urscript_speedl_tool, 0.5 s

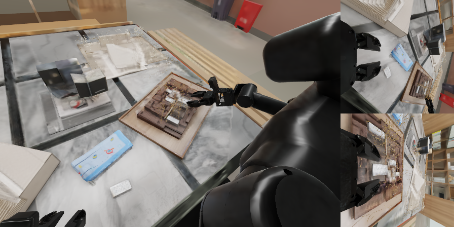R 211 647 693, -74 54 40, 47 -1 88, 66. L -232 580 60, -5 74 67, 100 0 7, 40. Camera 732, 10 75 65, 99 -13 0

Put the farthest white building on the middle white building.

speedl(in_tool([-0.029, 0.001, 0.038, 0.00, 0.00, 0.00]), a=5) # right
rq_move(62) # right
speedl(in_tool([0.000, 0.000, 0.000, 0.00, 0.00, 0.00]), a=5) # left
rq_move(131) # left
